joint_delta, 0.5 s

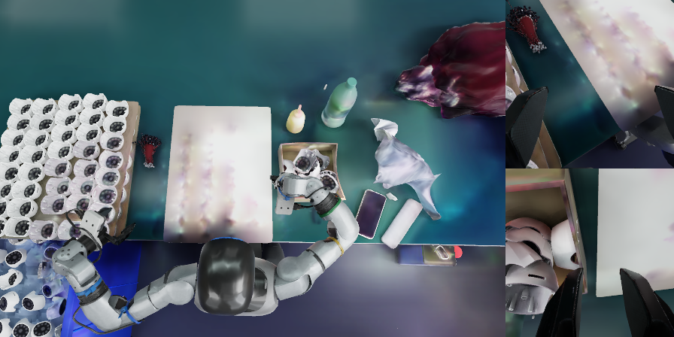R joints -65 -61 36 -9 -17 -43 87, 289 -126 144, 32 11 -94, 3 99 13, 28. L joints 51 69 90 -7 -41 49 -85, 160 334 223, 68 -43 -59, -49 -87 6, 82. Camera 42 -46 1087, 29 1 -96, 1 -100 -1

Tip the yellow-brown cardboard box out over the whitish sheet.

R447501559519478472519497
